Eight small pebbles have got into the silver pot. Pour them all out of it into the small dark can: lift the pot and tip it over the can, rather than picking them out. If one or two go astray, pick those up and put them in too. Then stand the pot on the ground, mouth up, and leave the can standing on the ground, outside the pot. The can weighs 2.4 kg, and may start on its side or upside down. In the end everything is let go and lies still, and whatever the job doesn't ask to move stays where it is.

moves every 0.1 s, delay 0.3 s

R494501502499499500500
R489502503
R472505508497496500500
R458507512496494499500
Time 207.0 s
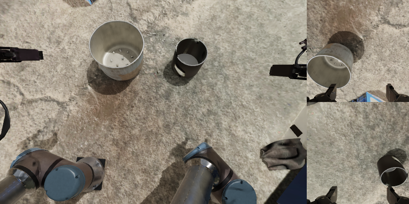C575 R585608300503589545400499509087 L404603314506586550400503506087

R437510518495491499495
R420512523494490499495
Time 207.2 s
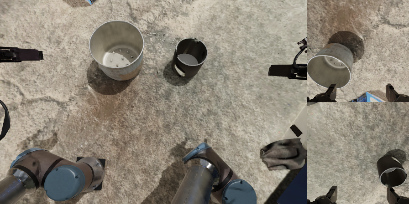C575 R583608301503589545400499508087 L404603314506586550400503506087

R406513527493489498492
R398513529493489498490
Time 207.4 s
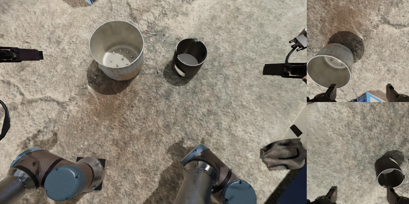C575 R577609303502590543400500505087 L404603314506586550400503506087

R393512531493490498495
R390512531494490498495
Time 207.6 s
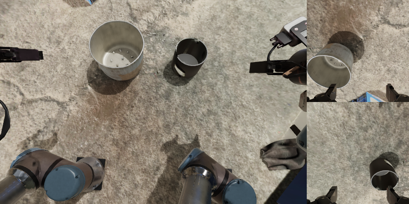C575 R567611306500591540400500501083 L404603314506586550400503506087

R388512531494490499500
R387512531494490499500
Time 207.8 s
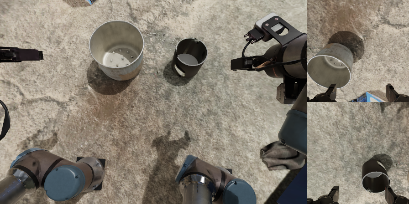C575 R555613309499593537400501496080 L404603314506586550400503506087

R387513531494491499500
R387513531494491499500
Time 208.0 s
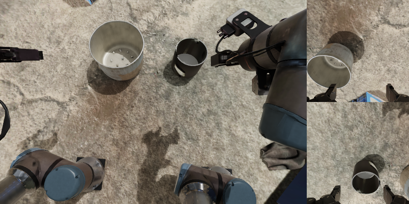C575 R542614313498594535400501492078 L404603314506586550400503506087

R387514531494491499495
R387514531495491499495
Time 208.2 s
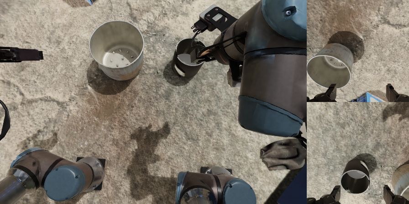C575 R529616317497595532401501488077 L404603314506586550400503506087

R387515531495491499493
R387516531495491499490
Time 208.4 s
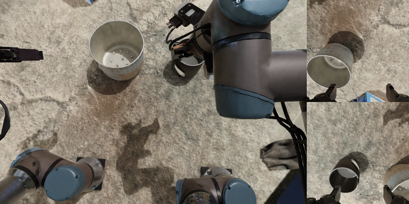C575 R516617321496596529401501484077 L404603314506586550400503506087

R388517531494491499495
R388519530494491499500
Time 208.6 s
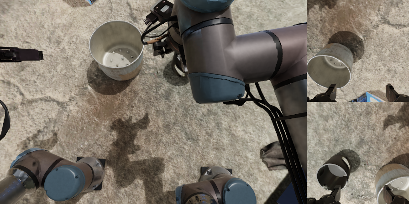C575 R502619325496596527402501480073 L404603314506586550400503506087

R388520530493490498495
R389522530493490498500
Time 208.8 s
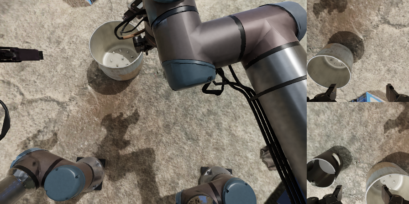C575 R489621329495597525403501477070 L404603314506586550400503506087

R389525530493489498500
R390527530493489499500
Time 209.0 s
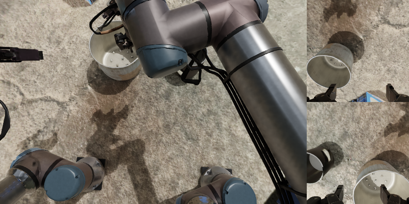C575 R476623333495597522404501473068 L404603314506586550400503506087

R392532529492488499494
R395536528491487499494
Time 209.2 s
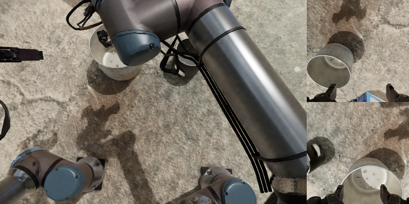C575 R462625337495598519405501469066 L404603314506586550400503506087

R409541524491487498491
R422544520491486498491
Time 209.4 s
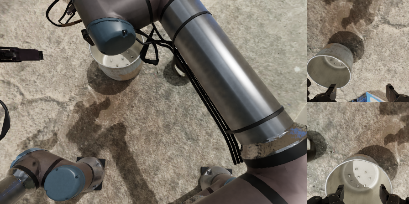C575 R449629341494599516407500464066 L404603314506586550400503506087

R444540514492488498495
R462535509493490499500
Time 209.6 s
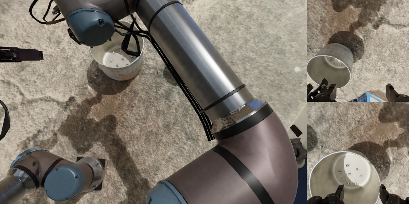C575 R437633345494599511409499459061 L404603314506586550400503506087

R478525505495493499500
R488516502497495500500
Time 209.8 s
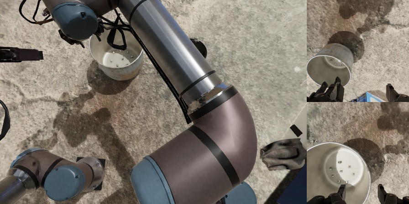C575 R428638347494600508411499454057 L404603314506586550400503506087

R494509501498497500500
R496504500
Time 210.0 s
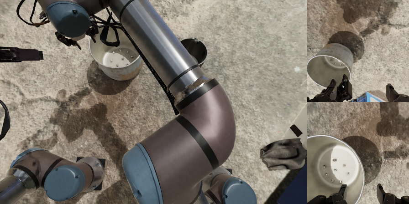C575 R424642348495600505413498451056 L404603314506586550400503506087

R498502500
hold
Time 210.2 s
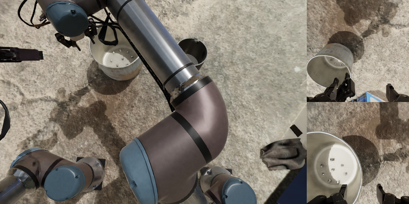C575 R423644348495600503414497449056 L404603314506586550400503506087

hold
hold
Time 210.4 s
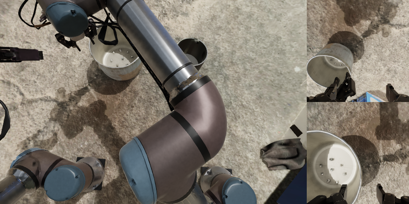C575 R423644348495600503414497449056 L404603314506586550400503506087

hold
hold
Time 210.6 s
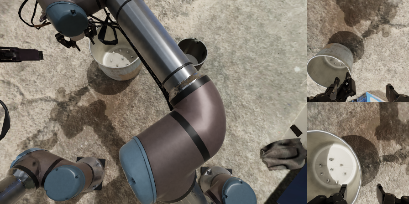C575 R423644348495600503414497449056 L404603314506586550400503506087

R499505500
R497511500500500499500
R496526500499500498493
R496541500498501496493
R496554500498501497491
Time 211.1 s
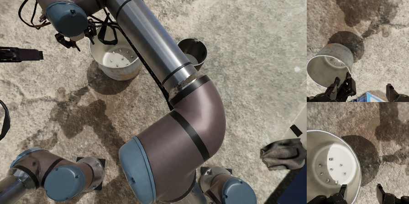C575 R423644348495600503414497448056 L404603314506586550400503506087

R497563500498501497490
R498567500499500498495
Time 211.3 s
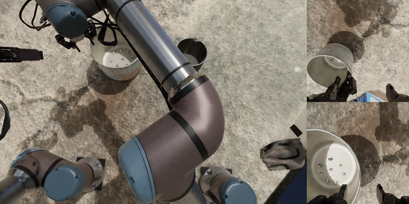C575 R422648348495600502414497448056 L404603314506586550400503506087

R499568500
R499557500
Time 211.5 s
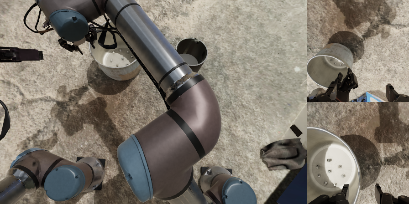C575 R421654348497600501414498449048 L404603314506586550400503506087

R500547500
R500531500500500500460
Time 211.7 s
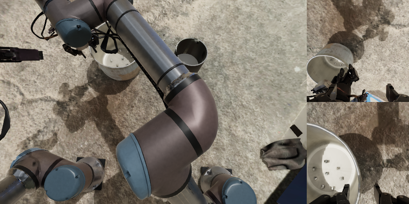C575 R421662348498600501414498449046 L404603314506586550400503506087

R501520500500500500460
R501511500500500500460
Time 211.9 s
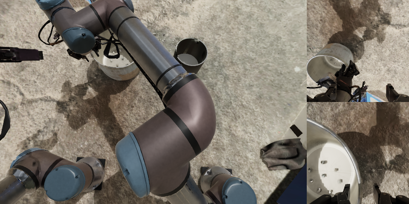C575 R421669348498600501414499449044 L404603314506586550400503506087

R501506500
R501503500500500500469
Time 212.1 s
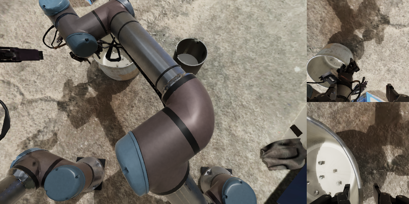C575 R421673348498600501414499449044 L404603314506586550400503506087

R501502500500500500484
R501501500500501500495
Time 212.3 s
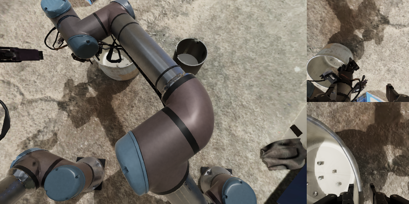C575 R421674348498600501414499449016 L404603314506586550400503506087

R501501500500501500495
R501500500500501500495
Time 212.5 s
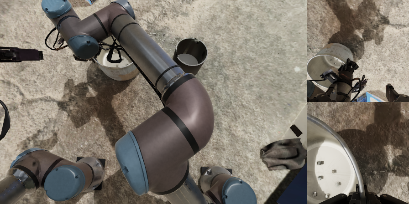C575 R421674348498600501414498448005 L404603314506586550400503506087

hold
R501495500
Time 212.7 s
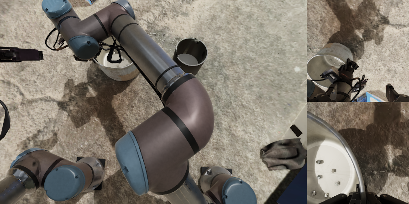C575 R421674348498600501414498449004 L404603314506586550400503506087

R501491500
R502478500
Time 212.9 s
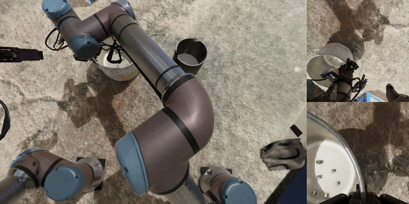C575 R421674348497600501414498449004 L404603314506586550400503506087

R503465500500500499495
R507445503500504498495
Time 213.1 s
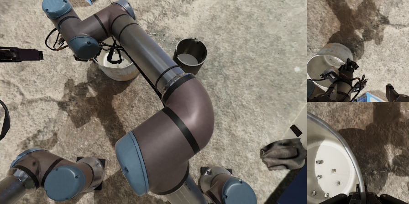C575 R421674348498600501414498449004 L404603314506586550400503506087

R511429504500508498495
R521416508497516503495
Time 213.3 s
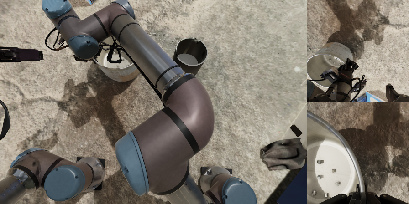C575 R421673348498600500414498449005 L404603314506586550400503506087

R530408512495523509495
R541406514492527521495
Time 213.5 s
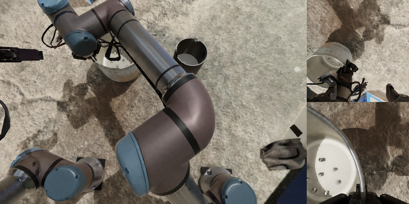C575 R422666348499600500413499450005 L404603314506586550400503506087

R549407516489528531495
R557414515489526540495
